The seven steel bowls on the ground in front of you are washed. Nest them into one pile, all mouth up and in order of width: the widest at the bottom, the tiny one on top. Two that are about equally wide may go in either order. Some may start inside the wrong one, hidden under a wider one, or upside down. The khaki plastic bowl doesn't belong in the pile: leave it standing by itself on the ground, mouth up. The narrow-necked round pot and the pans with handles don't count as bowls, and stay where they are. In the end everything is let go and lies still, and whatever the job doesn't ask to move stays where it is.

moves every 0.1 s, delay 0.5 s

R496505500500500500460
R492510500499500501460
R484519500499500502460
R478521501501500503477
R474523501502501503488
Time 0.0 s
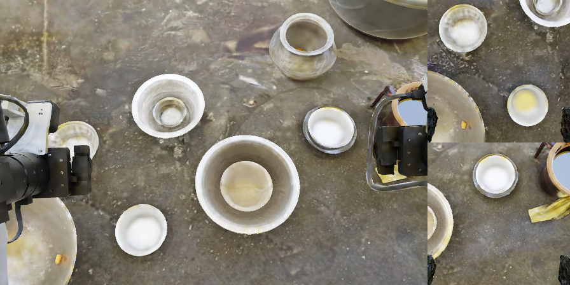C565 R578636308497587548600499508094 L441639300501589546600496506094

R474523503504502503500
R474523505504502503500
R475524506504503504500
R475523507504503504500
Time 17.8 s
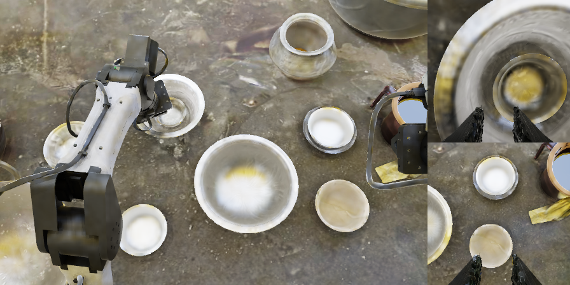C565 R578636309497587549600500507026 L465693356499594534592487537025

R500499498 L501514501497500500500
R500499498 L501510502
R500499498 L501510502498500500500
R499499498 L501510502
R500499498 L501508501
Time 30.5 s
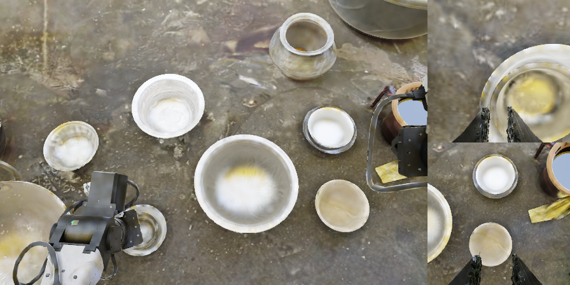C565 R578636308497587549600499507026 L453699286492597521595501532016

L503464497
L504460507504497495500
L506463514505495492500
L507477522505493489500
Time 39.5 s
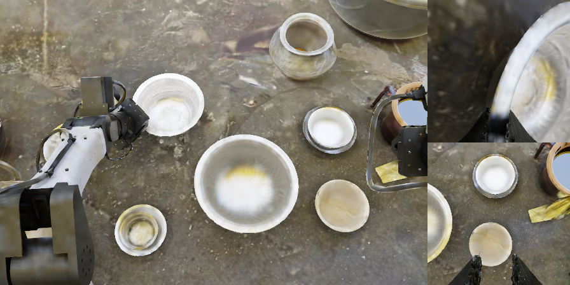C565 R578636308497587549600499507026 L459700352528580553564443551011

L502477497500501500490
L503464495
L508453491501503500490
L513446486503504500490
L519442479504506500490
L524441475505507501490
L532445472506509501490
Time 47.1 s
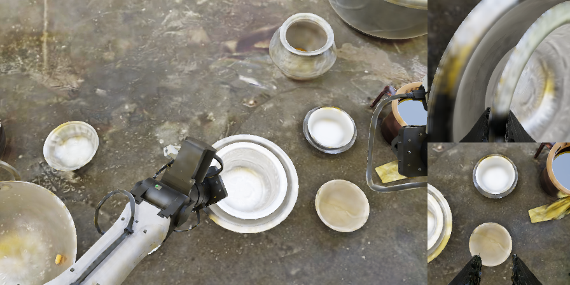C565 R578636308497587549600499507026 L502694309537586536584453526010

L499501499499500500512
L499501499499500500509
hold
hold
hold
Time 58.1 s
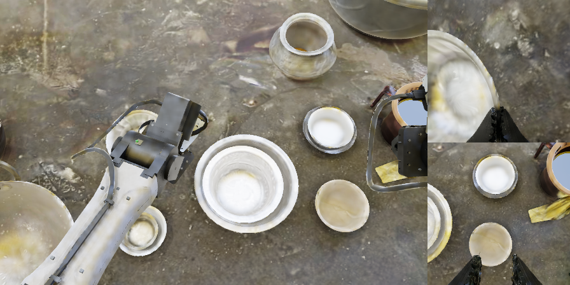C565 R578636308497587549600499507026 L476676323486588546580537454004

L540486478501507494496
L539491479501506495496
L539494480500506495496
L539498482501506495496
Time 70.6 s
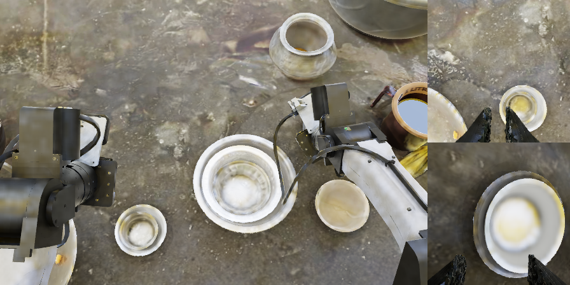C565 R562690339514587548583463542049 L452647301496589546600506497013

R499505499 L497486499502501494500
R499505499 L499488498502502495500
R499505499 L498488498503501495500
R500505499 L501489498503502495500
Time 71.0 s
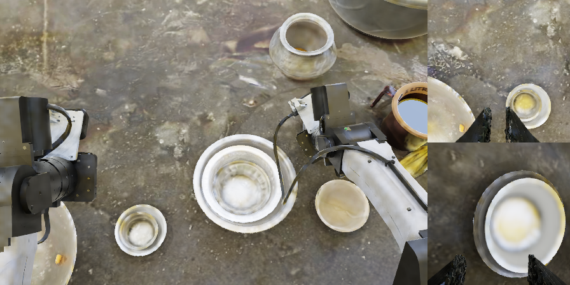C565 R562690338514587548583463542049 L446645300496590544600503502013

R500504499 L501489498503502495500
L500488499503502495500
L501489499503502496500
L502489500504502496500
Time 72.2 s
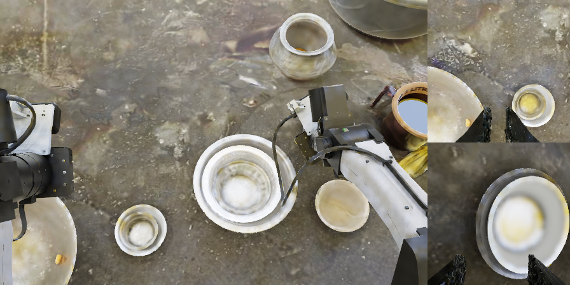C565 R562691338514587547582463543049 L440642300496590543600500509013

L506491499504503497500
L506491499504503497500
L506491499504503497500
L506491499504503497500
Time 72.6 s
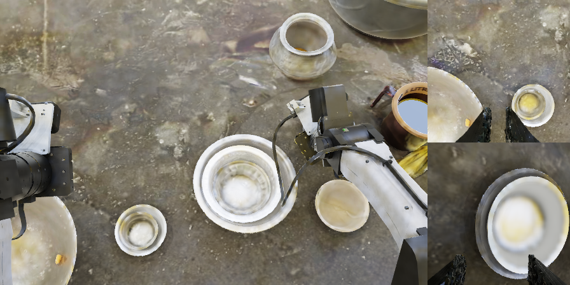C565 R562691338514587547582463543049 L440642300497590543600500508013

L506491499504503497500
L505491499504503497500
L503492499503502498500
L502494498
L502496498
L502496498
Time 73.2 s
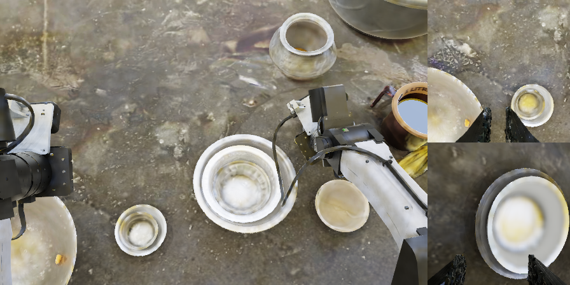C565 R562691338514587547582463543049 L440641300498590543600499508013

L501496498
L501496498
L501496498
L501496498
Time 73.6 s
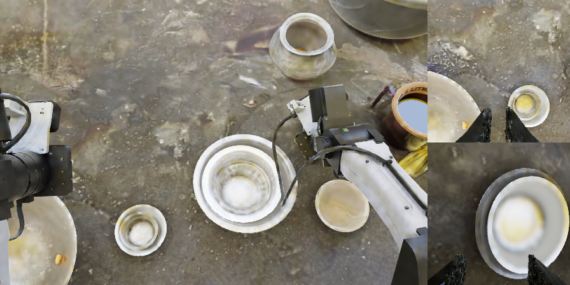C565 R562691338514587547582463543049 L441640300500589545600497506013

L501497498
L501497499
L500497499
L500497498
L500498498
L500498498
L500498499
L500498499
L500498499
L500498499
L500498499
R499507502498500499500 L500498499
R498514505496500499500 L500498499
R497520508495500499500 L500498499
R497516511496500499500
R497508515499500499500
R497498516
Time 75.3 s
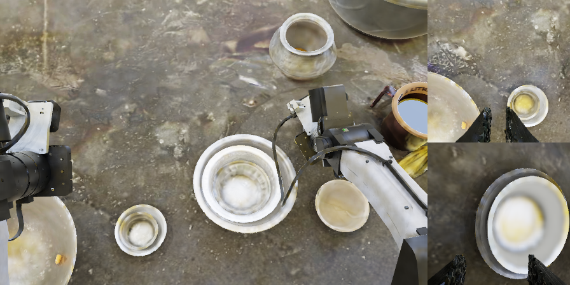C565 R562692338514587547582463543049 L441640300501589545600496506013

R497496515502500500500
R498496514
R498497514501501500500
R498499512
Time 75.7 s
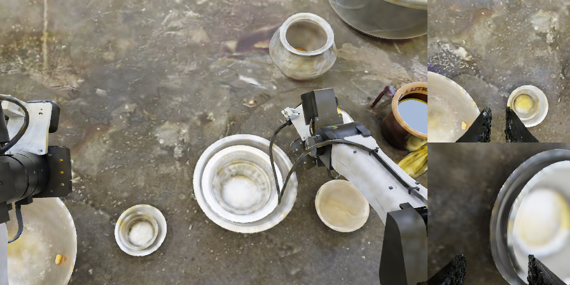C565 R562701337516591538581466547049 L441639300500589546600497506013

R498497512
R498497510501500500500
R498497512
R498495512
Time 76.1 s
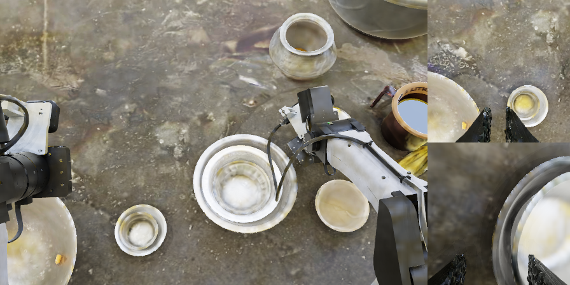C565 R561704339516591537581466548049 L441639300500589546600497506013

R498493510
R498492509
R498492509
R499491509
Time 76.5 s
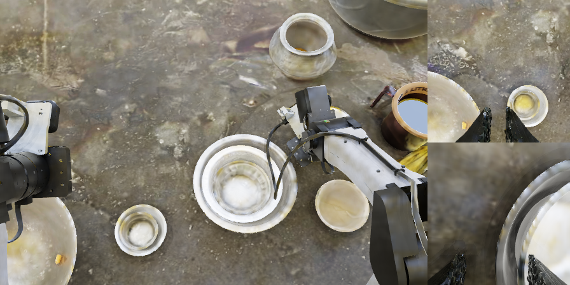C565 R561706340517592535581467548049 L441639300500589546600497506013

R499492509
R499492509
R499492509
R499492509
R499492509
R499493508
R500495505
R500498501
hold
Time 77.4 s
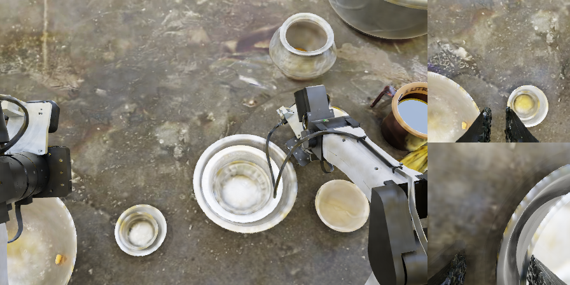C565 R561706341517592535581467548049 L441639300500589546600497506013

hold
R500500500499500500460
R500500500499500500460
R501500500499500500472
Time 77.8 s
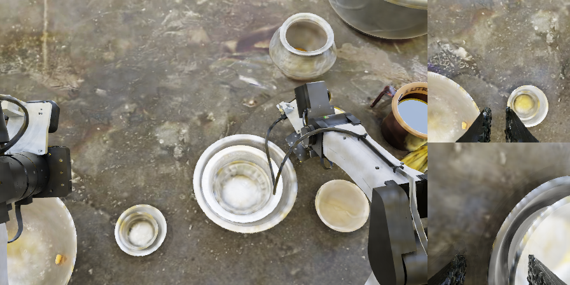C565 R561705343516591538581466548049 L441639300500589546600497506013

R500503496498500500490
R499504495497500501491
R499505494497500501491
R499505494497500501492
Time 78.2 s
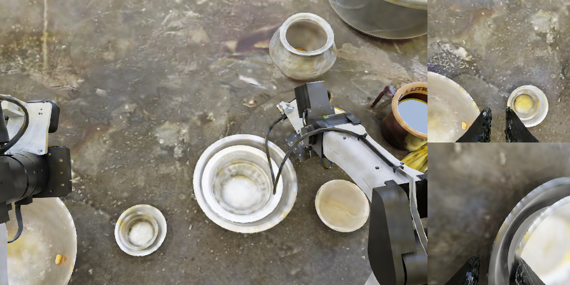C565 R561704343517591538581465547020 L441639300500589546600497506013

R499500494497500501492
R499494494497500502492
R497482492497499502492
R496470491497498502492
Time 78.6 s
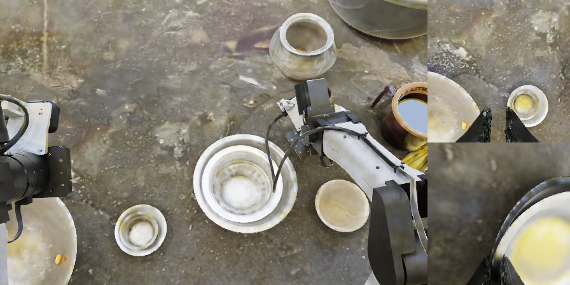C565 R561703344518590539581464547009 L441639300500589546600497506013

R491461487499497502492
R486452484501495502492
R479447480503494502493
R476446479505493503493
R474452476505493502493
R475458472504493502493
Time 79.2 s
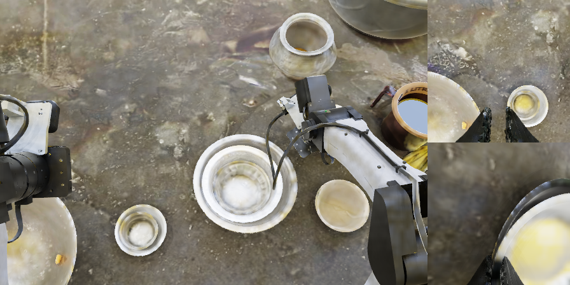C565 R561701344518591537580464548009 L441639300500589546600497506013

R474463470504493502493
R475467469504494501493
R476471467504495501493
R478476466504495500493
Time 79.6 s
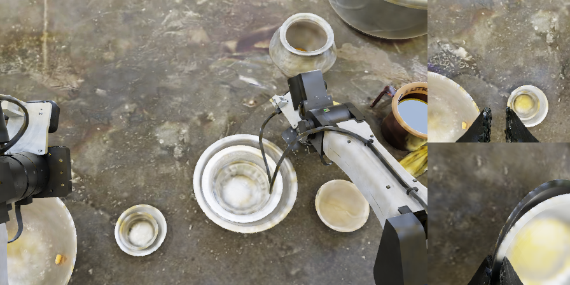C565 R555690339515591539577464553008 L441639300500589546600497506013

R480481465504496500493
R480483464504496500493
R480486465504497500493
R480488466504497500493
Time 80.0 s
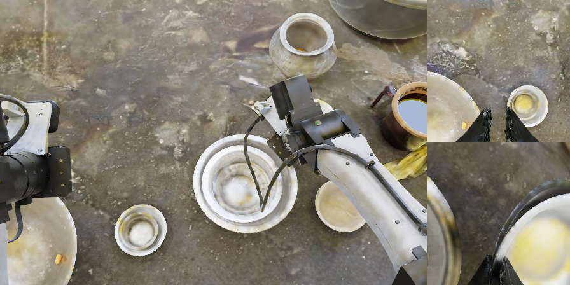C565 R544680333509589544571463560008 L441639300500589546600497506013

R480492467505498500493
R481496467505498500493
R482500469505498501493
R484502472505499501493
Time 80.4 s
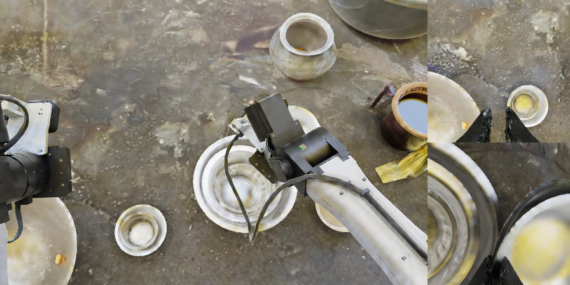C565 R533675324504588548565461566008 L441639300500589546600497506013

R492498484506502502493
R493498489507502503493
R493498492507503504493
R494499492507502503493
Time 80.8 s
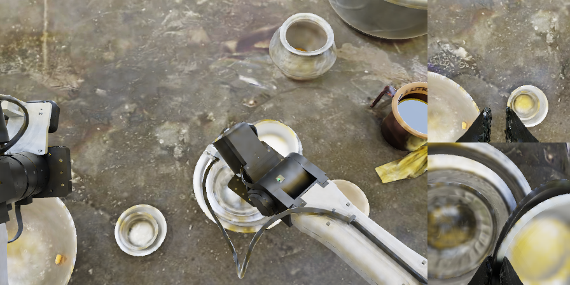C565 R522676313500587550558459571008 L441639300500589546600497506013

R494499493506502504493
R496499495506503504493
R497499496506503503493
R498498498505503503493
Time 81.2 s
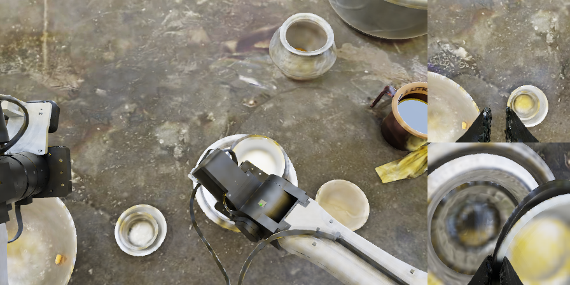C565 R516679306499586550554458573008 L441639300500589546600497506013

R499498499505503503493
R500500499504503502493
R500502497504502502493
R501501498504502501493
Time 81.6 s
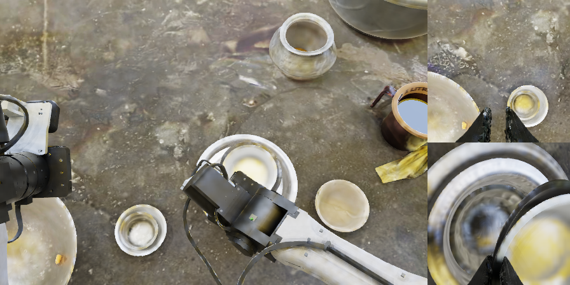C565 R513681303498586552553457573008 L441639300500589546600497506013

R502501499504503501493
R502500500504503501493
R502500501503503501493
R504501501503503501493
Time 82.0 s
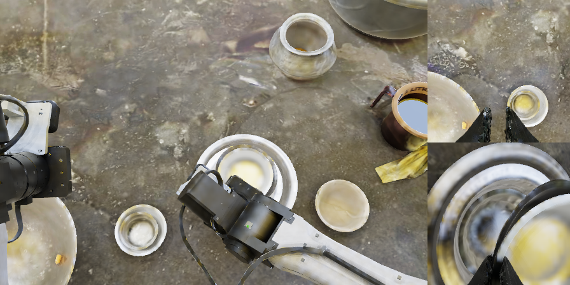C565 R511682302496585553553457573008 L441639300500589546600497506013

R505501501503503501493
R505501501503503501493
R505500501503503501493
R504498502503503501493
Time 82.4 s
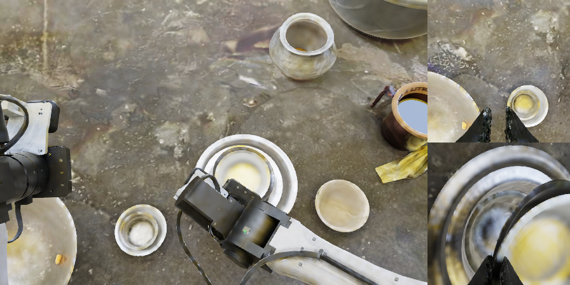C565 R510682301495584554552456573008 L441639300501589546600497506013

R504498502503503501493
R504498501502502501493
R503498501
R503498501
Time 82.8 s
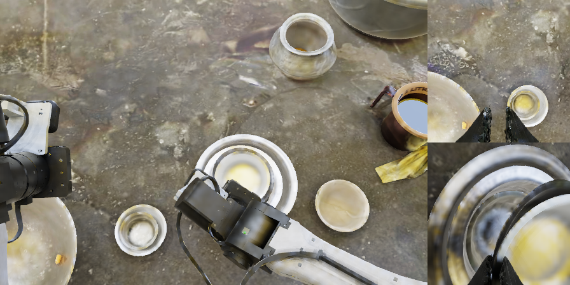C565 R510683301495584554553456573008 L441639300501589546600497506013

R503498501
R503498501
R503498501
R503507501501500499493
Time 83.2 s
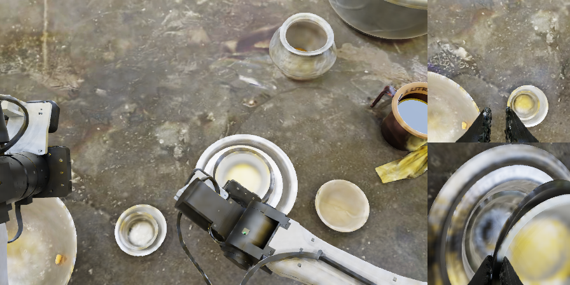C565 R510683301496584554553456572008 L441639300501589546600497506013

R503515502500498497493
R503516502499498496493
R502516502498498495493
R502515503498498496493
R502515502498498496493
R503514502498498496493
R502514501498498496493
R503511501498499496493
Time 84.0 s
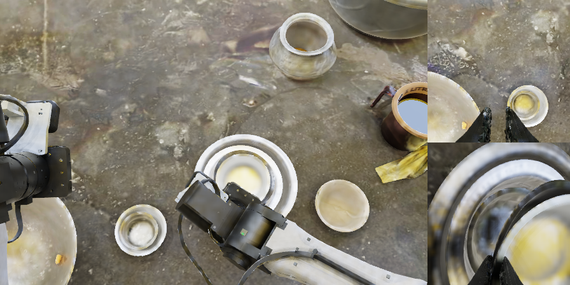C565 R510686301497584554552455573008 L441639300501589546600497506013

R503511500498499496493
R504511500498499496493
R504510501498499496493
R504507501498499497493
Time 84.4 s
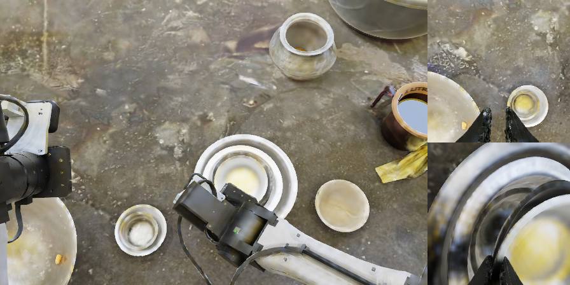C565 R510690301499585553550455574008 L441639300501589546600497506013

R504506501
R504504501
R503503500
R503503500
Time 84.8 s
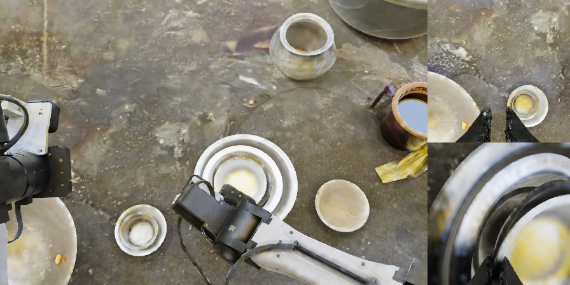C565 R510692301501586551548455575008 L441639300501589546600497506013

R503503500
R504503501
R504504501
R503503500
R503503500
R503503500
R503503500
R503503500
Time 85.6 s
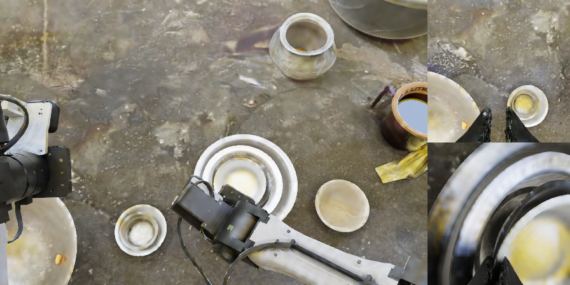C565 R510693301501586551547455576008 L441639300501589546600497506013

R504504501499500499514 L503505498500501501535
R504504502499500499509 L506510497499502502535
R503504501499500500506 L512520493498504504517
R503504500 L516527492498506506500
R503504499 L517531493500507509500
R502503499 L514531496501506511500
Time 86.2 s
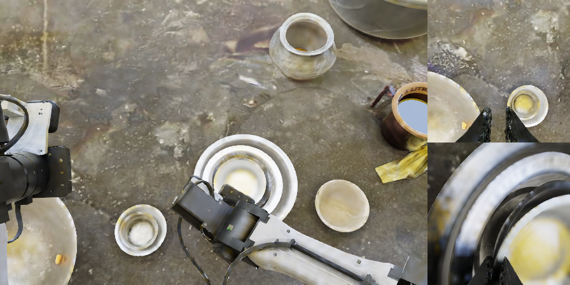C565 R510693301501586551546454576009 L441639300501589546600497506022

R502498495500500501500 L513531498502506512500
R502492492501499503500 L512531500503505512500
R503481487503497507500 L512532500503504512500
R504468482505496511500 L512532500503504512500
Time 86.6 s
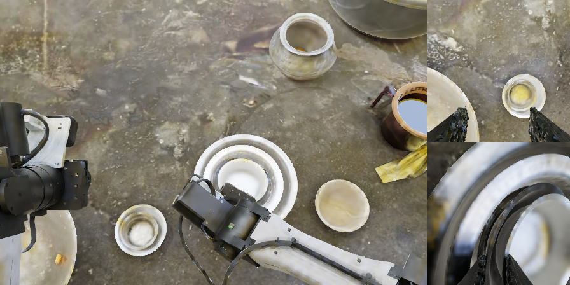C565 R510693302501586551546454576017 L446646296503591541600497499048

R509458483505498513500 L512531500503503511500
R512455485504501514500 L512531500504503511500
R523462490501506512500 L513531499504503511500
R533471493497510509500 L513532499504503511500
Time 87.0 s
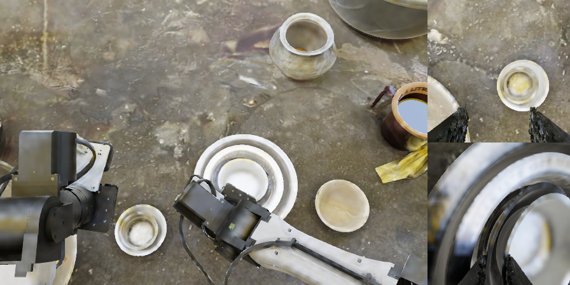C565 R511693302501586552546454576017 L453658291500593537599505487048

R539478496494513508500 L513531500504503511500
R540480496492514508500 L512531500504502511500
R537476496492513509500 L511527503506502510500
R534471496493513511500 L510525505507501510500
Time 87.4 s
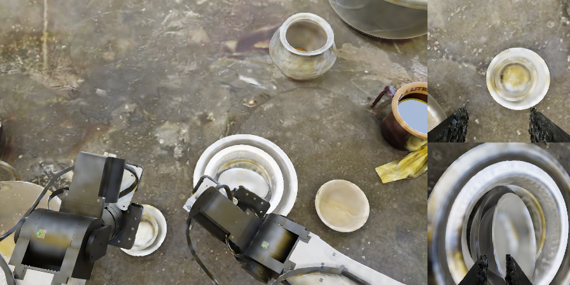C565 R513681299489580559552454572017 L460669288495594534596513477048

R532468497494513512500 L508522508507500509500
R531468496494512512500 L507520509507499508500
R531470496494512512500 L505518509507499507500
R530470495494512512500 L504516507506499507500
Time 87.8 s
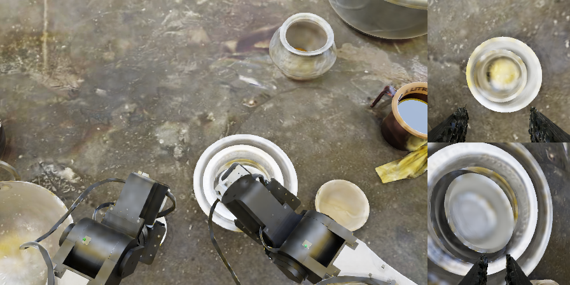C565 R526674300493580559564458565017 L466679284491594533592521468048

R530470494494511512500 L502515501503499506500
R529469494494511512500 L500514496499499505500
R528469494495510512500 L498512496499499504500
R527470494495509512500 L496509498500499504500
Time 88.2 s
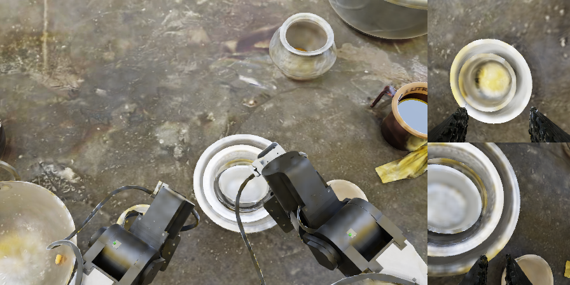C565 R538665303496582557577466554017 L470686284487593535589527464048

R525473494495508512500 L496508498500499504500
R523475495494507512500 L497508498500499504500
R519478495494506511500 L497508498500499504500
R516480495494505511500 L497508498500499504500
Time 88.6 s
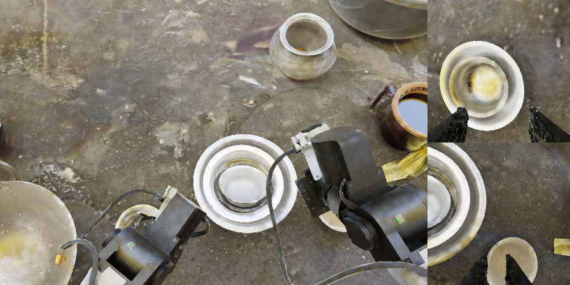C565 R551657306500583555588474539017 L472689283485592536588529463048

R512481494495504511500 L496508498500499504500
R510482495496504510500 L496507499501499504500
R502487494497501509500 L496506500501499503500
R500489494497500508500 L496504501502499503500
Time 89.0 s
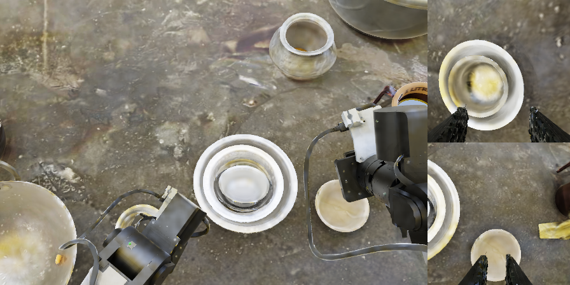C565 R564648307502584554595482525017 L472689283485592535588529463048

R500489494497500508500 L496504501502499503500
R500489495498500507500 L497503502502499503500
R499489496499500507500 L497503502502499503500
R497491495499500507500 L497502502502499503500
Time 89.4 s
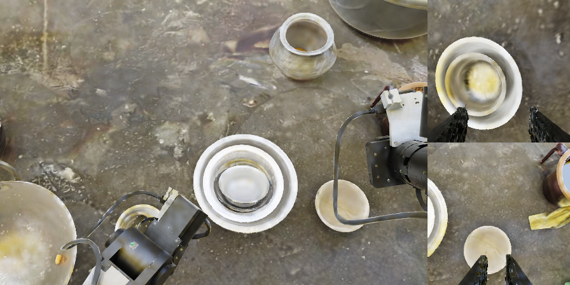C565 R572642308502586552598488515017 L472690282485593534588529462048

R498490496499500507500 L497502502502499503500
R495492496499499506500 L497502502502499503500
R495492496499499506500 L497502502502499503500
R495492496499499506500 L497502502502499503500
